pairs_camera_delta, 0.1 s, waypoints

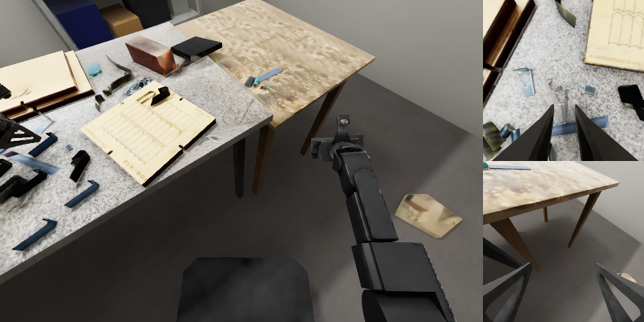R 293 -69 646, 8 -45 89, 99 -7 -12, 100. L -559 -66 518, 22 12 97, 88 41 -25, 32. Base. Camera 468, 1 -51 -86

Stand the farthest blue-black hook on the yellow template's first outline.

R: grip=-1 | L: position x=-4 y=+6 z=+6 rotation rx=+0.4 ry=-0.5 rz=+0.2 grip=+1 | base forward=-1 left=+0 turn_left=+0.0
